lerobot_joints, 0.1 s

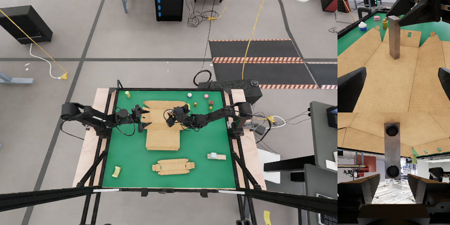R joints -1 105 52 20 40 24, 127 -16 107, 67 61 -42, -67 74 2, 55. L joints 15 79 7 54 -1 1, 82 138 97, 24 -93 -29, -97 -25 0, 79. Camera -302 -5 1027, 41 1 -91, 1 -100 -1
{"right_j1.pos": -1.2, "right_j2.pos": 105.3, "right_j3.pos": 51.5, "right_j4.pos": 20.0, "right_j5.pos": 40.5, "right_j6.pos": 24.5, "right_grip.pos": 69, "left_j1.pos": 14.8, "left_j2.pos": 78.8, "left_j3.pos": 7.2, "left_j4.pos": 54.1, "left_j5.pos": -0.5, "left_j6.pos": 0.7, "left_grip.pos": 99}

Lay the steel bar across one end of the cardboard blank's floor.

{"right_j1.pos": -1.3, "right_j2.pos": 109.1, "right_j3.pos": 49.5, "right_j4.pos": 26.1, "right_j5.pos": 40.5, "right_j6.pos": 24.2, "right_grip.pos": 68, "left_j1.pos": 14.8, "left_j2.pos": 78.8, "left_j3.pos": 7.2, "left_j4.pos": 54.1, "left_j5.pos": -0.5, "left_j6.pos": 0.7, "left_grip.pos": 100}
